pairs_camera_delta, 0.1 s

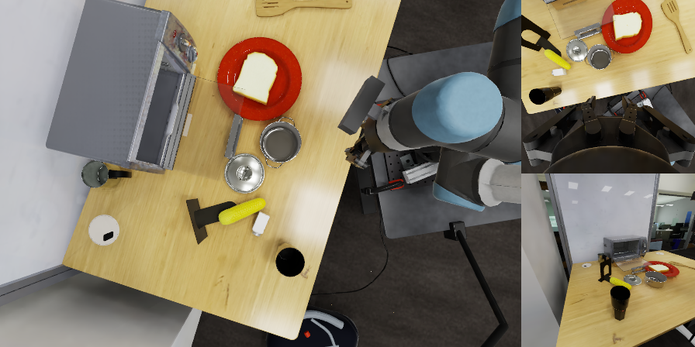R 203 -71 623, -7 1 100, 52 -85 5, 54. Camera 921, 0 -5 -100

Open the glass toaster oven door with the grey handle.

position x=-49 y=+17 z=+46 rotation rx=+4.1 ry=-9.1 rz=-3.2 grip=-41
